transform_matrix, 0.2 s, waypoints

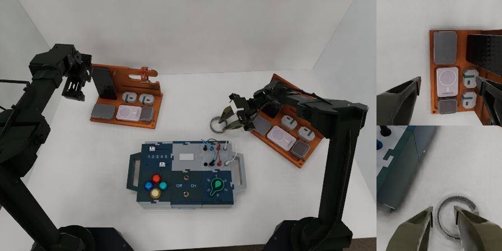R 414 -133 58, -15 68 -72, 96 28 7, 25. L 485 338 211, 16 14 -98, 98 -17 14, 67. Camera -3 -1 871, 46 0 -89, -3 -100 -2
right matrix: -0.248 0.957 -0.150 0.414 0.677 0.282 0.680 -0.133 0.693 0.068 -0.718 0.058; gripper: 0.025
left matrix: 0.147 0.975 0.164 0.485 0.976 -0.170 0.135 0.338 0.160 0.140 -0.977 0.211; gripper: 0.067

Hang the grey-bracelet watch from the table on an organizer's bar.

right matrix: -0.254 0.956 -0.149 0.415 0.670 0.285 0.685 -0.129 0.697 0.074 -0.713 0.058
left matrix: 0.142 0.973 0.180 0.485 0.976 -0.168 0.140 0.339 0.166 0.155 -0.974 0.219; gripper: 0.068
